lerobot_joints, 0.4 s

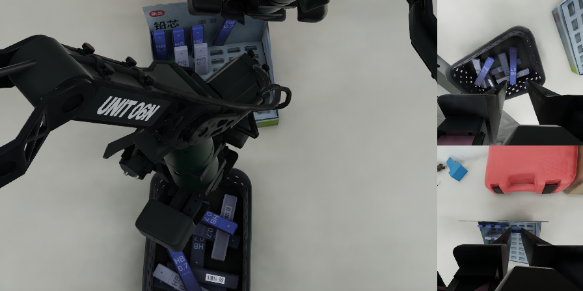R joints 22 140 96 -17 -6 21, 495 -57 148, 38 30 -88, 14 -95 -26, 17. L joints -50 134 74 -28 8 -109, 236 -9 99, -7 -12 -99, 86 -50 0, 31. Camera -13 -13 838, 40 -2 -92, -2 -100 1
{"right_j1.pos": 21.8, "right_j2.pos": 140.1, "right_j3.pos": 95.9, "right_j4.pos": -16.8, "right_j5.pos": -6.3, "right_j6.pos": 21.0, "right_grip.pos": 21, "left_j1.pos": -49.9, "left_j2.pos": 134.5, "left_j3.pos": 73.9, "left_j4.pos": -28.2, "left_j5.pos": 7.6, "left_j6.pos": -109.1, "left_grip.pos": 39}

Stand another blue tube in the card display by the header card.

{"right_j1.pos": 22.3, "right_j2.pos": 141.6, "right_j3.pos": 96.3, "right_j4.pos": -15.4, "right_j5.pos": -5.8, "right_j6.pos": 21.8, "right_grip.pos": 0, "left_j1.pos": -50.2, "left_j2.pos": 136.3, "left_j3.pos": 76.6, "left_j4.pos": -31.1, "left_j5.pos": 7.7, "left_j6.pos": -109.2, "left_grip.pos": 41}
